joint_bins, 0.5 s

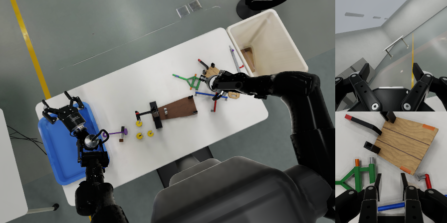R joints 68 -16 -33 63 0 -19 -32, 411 -246 62, 32 -14 -94, -66 -74 -11, 31. L joints -31 9 -54 -22 -11 -32 -37, 539 455 228, 94 30 13, 32 -72 -62, 88. Camera 235 51 926, 11 -4 -99, -33 -94 0

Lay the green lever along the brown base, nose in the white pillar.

137 138 110 126 148 133 136 89 128 128 128 128 128 128 128 255
